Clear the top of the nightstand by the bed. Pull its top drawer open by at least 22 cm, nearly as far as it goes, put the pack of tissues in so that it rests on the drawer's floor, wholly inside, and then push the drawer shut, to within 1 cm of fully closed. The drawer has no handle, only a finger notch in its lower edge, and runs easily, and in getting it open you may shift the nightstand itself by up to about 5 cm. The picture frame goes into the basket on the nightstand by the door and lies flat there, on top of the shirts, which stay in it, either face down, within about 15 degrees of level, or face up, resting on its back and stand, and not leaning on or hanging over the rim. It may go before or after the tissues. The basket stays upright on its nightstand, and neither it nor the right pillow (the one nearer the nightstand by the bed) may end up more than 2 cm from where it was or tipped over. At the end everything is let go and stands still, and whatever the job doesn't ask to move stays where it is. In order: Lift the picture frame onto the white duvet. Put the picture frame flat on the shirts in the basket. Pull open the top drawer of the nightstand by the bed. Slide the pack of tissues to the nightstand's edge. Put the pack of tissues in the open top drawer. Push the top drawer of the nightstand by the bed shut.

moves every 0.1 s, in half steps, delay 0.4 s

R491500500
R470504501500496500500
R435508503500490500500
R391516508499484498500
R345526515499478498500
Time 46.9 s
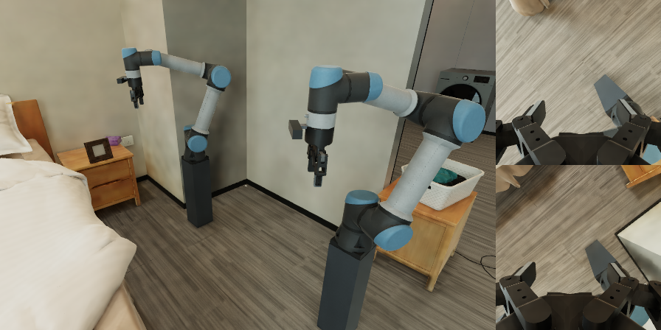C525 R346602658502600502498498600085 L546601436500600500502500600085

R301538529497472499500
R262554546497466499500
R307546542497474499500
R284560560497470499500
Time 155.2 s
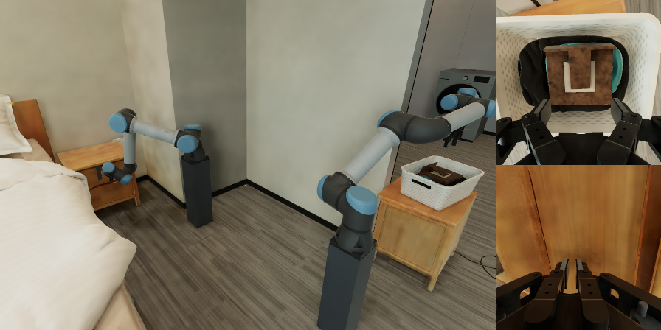C525 R245745733462553575475415547016 L775647620499600500587500550072

R517460472500498500539
R514468478501498502533
R507476483501498502526
R504482489501500502516
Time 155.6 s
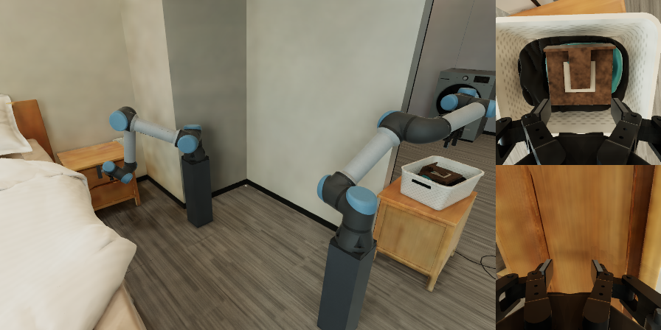C525 R247741730462553576476415547049 L775647620499600500587500550072

R500486491501500502506
R499488494
R499490494
R500492496
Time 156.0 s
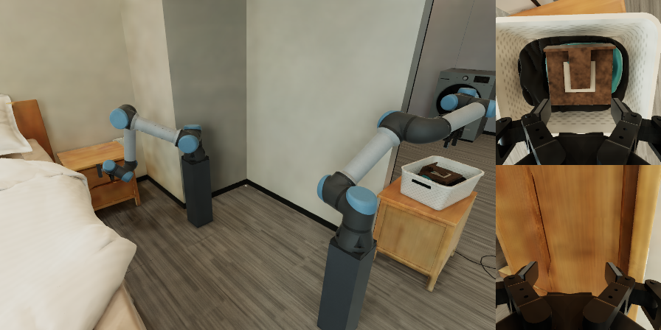C525 R249738727461553575475415547082 L775647620499600500587500550072

R500494496
R499496498
hold
hold
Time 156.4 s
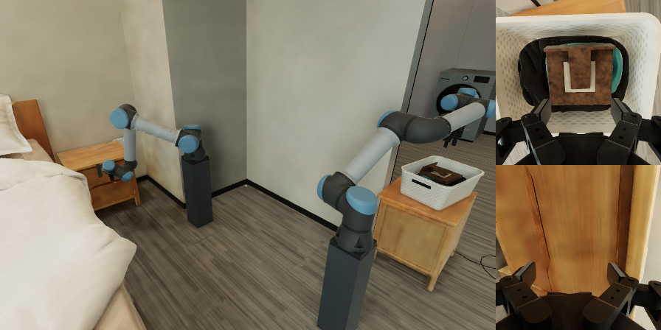C525 R249737727461553576476415547085 L775647620499600500587500550072

hold
hold
hold
hold
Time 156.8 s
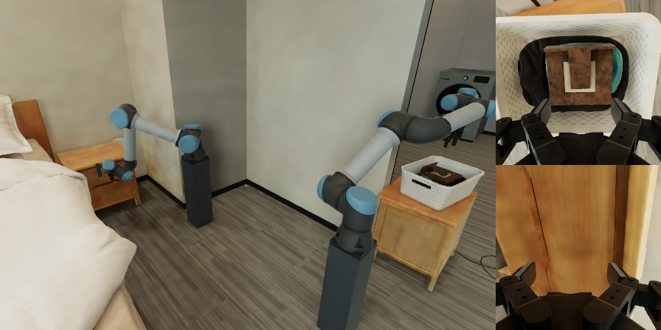C525 R249736726461553576476415547085 L775647620499600500587500550072

hold
hold
hold
hold
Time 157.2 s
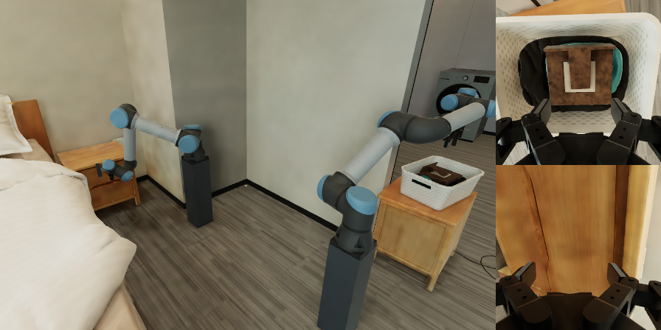C525 R249736726461553576476415547085 L775647620499600500587500550072

hold
hold
hold
hold
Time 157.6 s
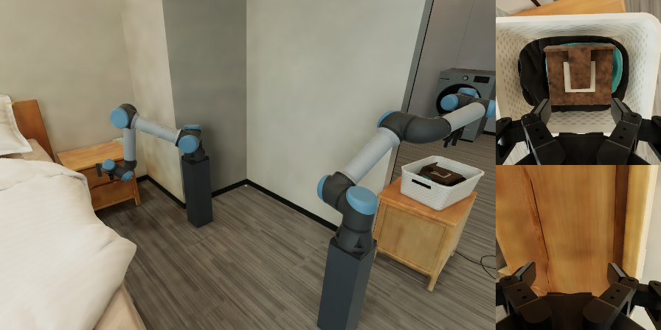C525 R249736727461553576476415547085 L775647620499600500587500550072

done
